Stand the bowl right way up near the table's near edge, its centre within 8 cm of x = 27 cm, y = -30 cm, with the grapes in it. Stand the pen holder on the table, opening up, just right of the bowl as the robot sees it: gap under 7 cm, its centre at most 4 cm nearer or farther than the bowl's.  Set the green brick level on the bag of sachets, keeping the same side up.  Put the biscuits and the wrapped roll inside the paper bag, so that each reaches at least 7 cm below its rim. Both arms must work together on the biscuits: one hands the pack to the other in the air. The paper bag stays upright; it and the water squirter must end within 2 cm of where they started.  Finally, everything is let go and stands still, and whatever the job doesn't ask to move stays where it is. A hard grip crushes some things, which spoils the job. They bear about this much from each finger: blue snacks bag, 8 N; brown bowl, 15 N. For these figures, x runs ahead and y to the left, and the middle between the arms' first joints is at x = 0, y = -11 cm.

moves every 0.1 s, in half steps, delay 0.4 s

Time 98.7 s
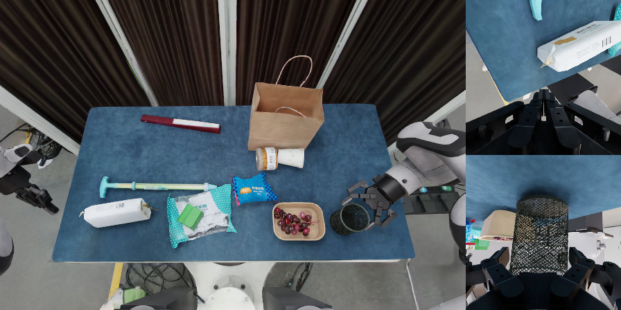C565 R594696288425538446560505420085e602581257 L372680291537582458588454489001e419561248

R503510502
R502508501
R500504500
hold
hold
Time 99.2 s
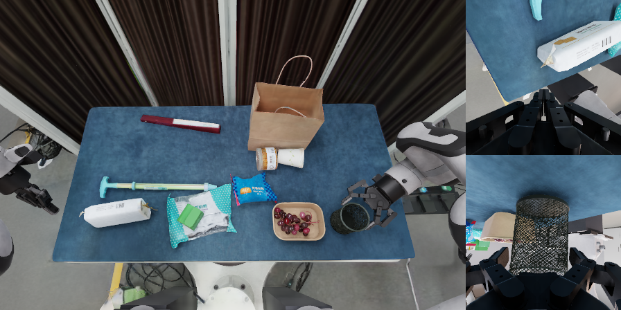C565 R594697288425539446560505420085e602581257 L372680291537582458588454489001e419561248

hold
R498502499
R500504500
R502508501
R505514504
R511516505
R516516509
R514514508
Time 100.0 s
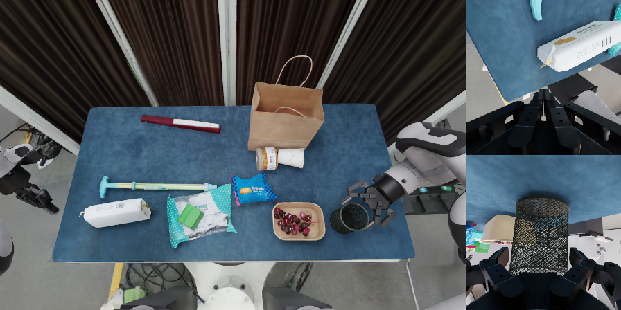C565 R595698289425540446560505420085e602582257 L372680291537582458588454489001e419561248

R516512512
R518508513
R521504513
R517502510
R516498509
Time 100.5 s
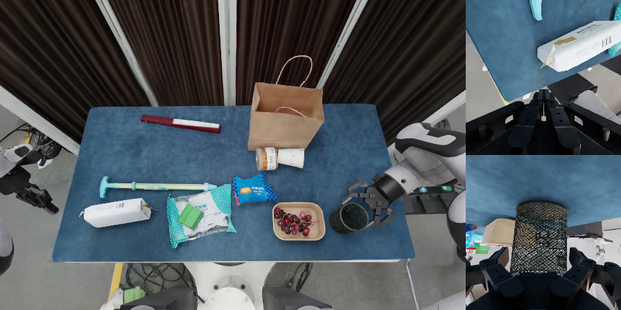C565 R596699289426540446560505420085e603583258 L372680291537582458588454489001e419561248

R515496506
R512496504
R509494502
R506494499
R506492499
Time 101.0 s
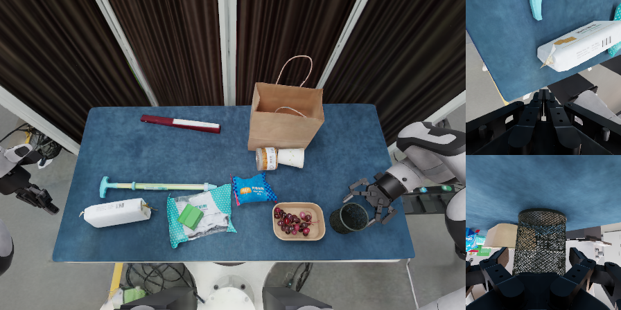C565 R598701292426541447560505420085e604585259 L372680291537582458588454489001e419561248

R504492498
R504494501
R503496500
hold
hold
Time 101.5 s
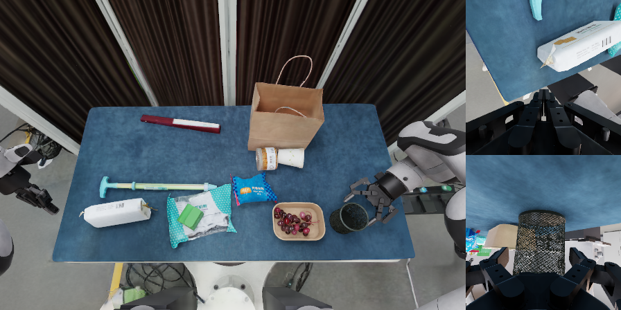C565 R599700292426541447560505420085e604586259 L372680291537582458588454489001e419561248

hold
hold
hold
R506494505
R513490509
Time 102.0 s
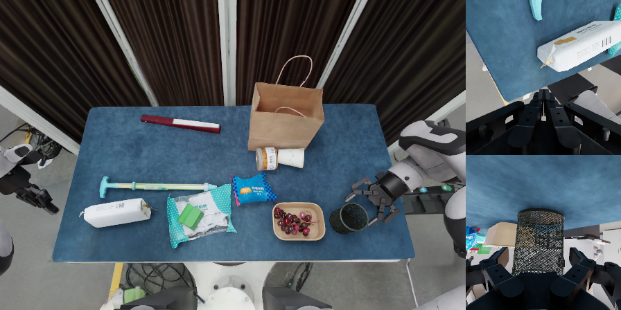C565 R599700292425539446560505420085e605586259 L372680291537582458588454489001e419561248

R526474519
R537462527
R535434526
R531414525
R513408517500502490500
R495408511502504484500
R463422500505504469500
R434438491507504460500
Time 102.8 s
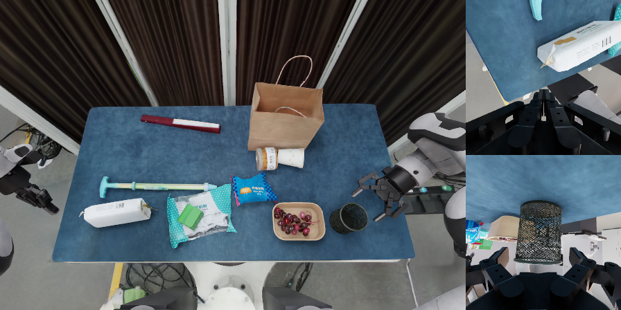C565 R604692295426539446561506421085e604585259 L372680291537582458588454489001e419561248

R404458482508504449500
R387470474510504443500
R382478465512504439500
R384480459513504438500
R389482455515504436500
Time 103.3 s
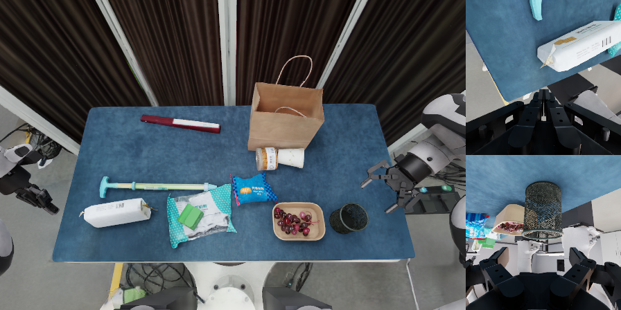C565 R602680299432550447561499421085e596575253 L372680291537582458588454489001e419561248

R396486453516506435500
R399490455517506436500
R400494457520506435500
R404500459520506435500
R407502461522506437500
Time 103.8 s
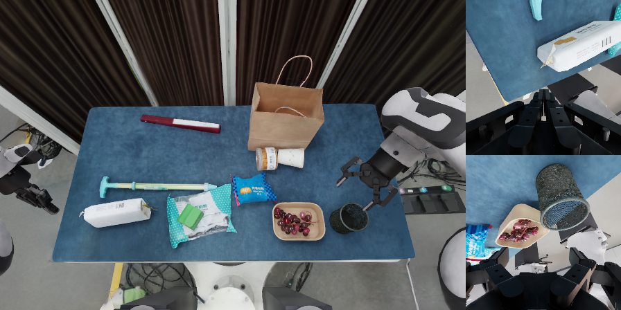C565 R582676298454573450559483421085e576559240 L372680291537582458588454489001e419561248

R437506464517506453500
R442508467519506454500
R443512473520508453500
R458514476518508461500
R444516479520506460500
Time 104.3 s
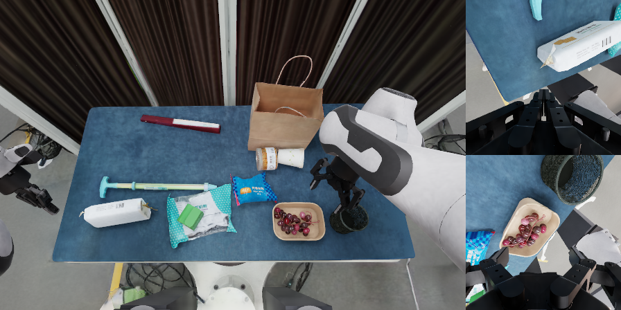C565 R562673295484589458551471419085e559551223 L372680291537582458588454489001e419561248

R438516479523506455500
R454516481520506463500
R444516481522506459500
R442518485525506456500
R457518488522506464500
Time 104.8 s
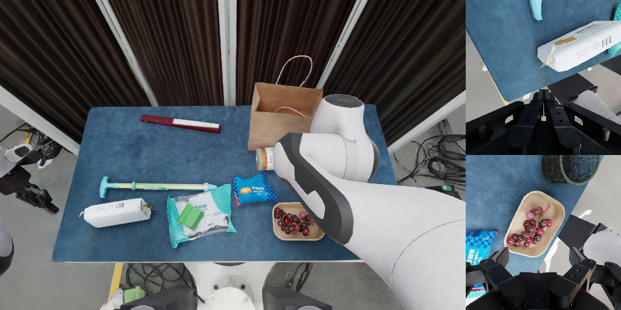C565 R551674294503593464544467417085e552550215 L372680291537582458588454489001e419561248

R446520493524506461500
R441522499527508460500
R457522501524508468500
R443526510525508469500
R435530521526508467500
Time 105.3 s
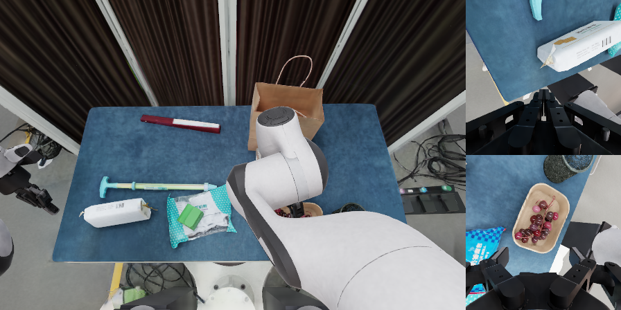C565 R538675293525593474537466414085e548551212 L372680291537582458588454489001e419561248

R447530521521508475500
R438534524522508477500
R436536530526510472500
R451532523521510478500
R438538527523510479500
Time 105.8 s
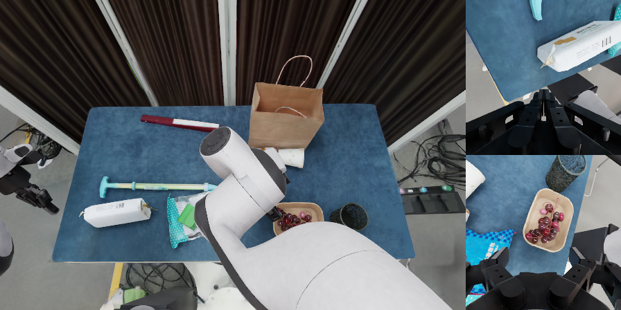C565 R528676296546588489530473408085e546551217 L372680291537582458588454489001e419561248

R440538531524510478500
R446536530523510479500
R445538524520510483500
R455536521516510485500
R464532518515508486500
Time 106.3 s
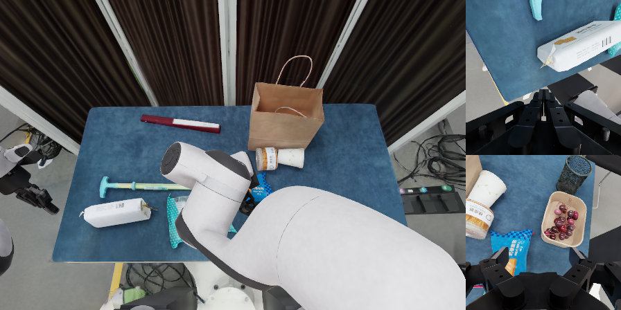C565 R519678303560580502525484404085e548555233 L372680291537582458588454489001e419561248

R469528515514506488500
R473524510513506489500
R478520506512504491500
R479516505510504493500
R482516504510504493500
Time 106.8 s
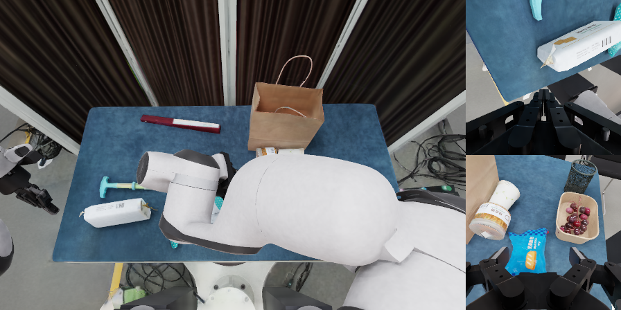C565 R511682309568573509521493402085e546561249 L372680291537582458588454489001e419561248

R482514504510504493500
R483514503509504494500
R487514498505502496500
R491512496
R495510494
